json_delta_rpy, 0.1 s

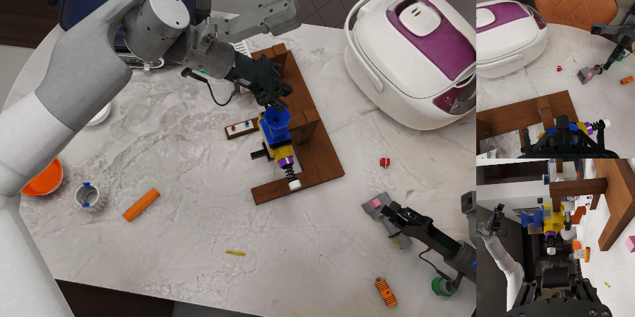R 366 -262 170, 45 89 3, -2 4 -100, 33. L 508 0 346, 11 -76 -64, -96 -25 12, 0. Camera 178 29 949, 30 5 -95, 16 -99 0

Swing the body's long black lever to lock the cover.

{"right": {"grip": 0.49}, "left": {"position": {"x": 0.2, "y": -0.4, "z": -0.2}}}
